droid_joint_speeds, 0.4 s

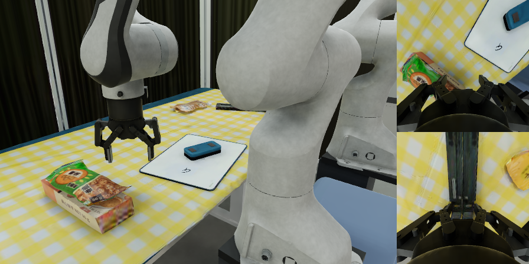R joints -78 31 42 -134 -45 150 -76, 425 -499 17, -1 0 -100, 53 -85 -1, 58. L joints -11 -8 23 -164 9 156 2, 348 310 92, -1 0 -100, -68 -73 0, 85. Camera -184 667 412, 61 -69 -38, -75 -66 0

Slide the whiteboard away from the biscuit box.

[0.00, 0.00, 0.00, 0.00, 0.00, 0.00, 0.00, 0.80, -0.16, -0.06, -0.06, -0.10, 0.04, 0.03, 0.47, 0.00]
